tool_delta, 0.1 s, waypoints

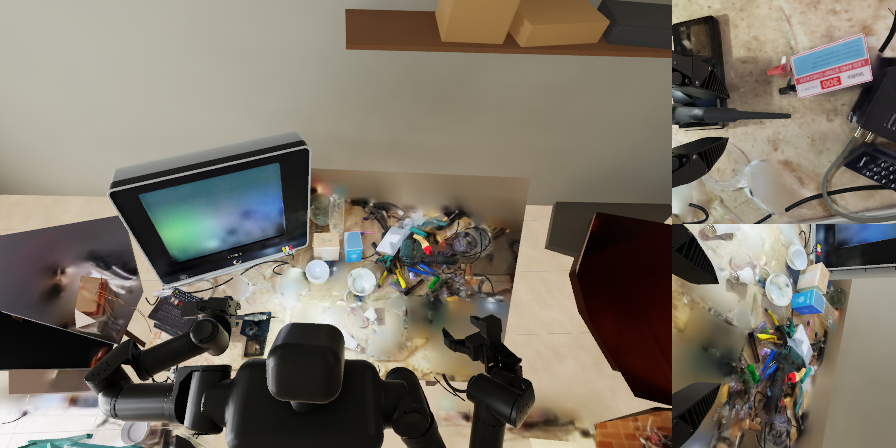R 395 1087 385, -31 59 75, 93 1 38, 94. L -331 1259 465, 5 97 24, 0 -24 97, 42. Camera 1346, 2 82 57, 100 -2 0

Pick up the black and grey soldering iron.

L501498522500500500499
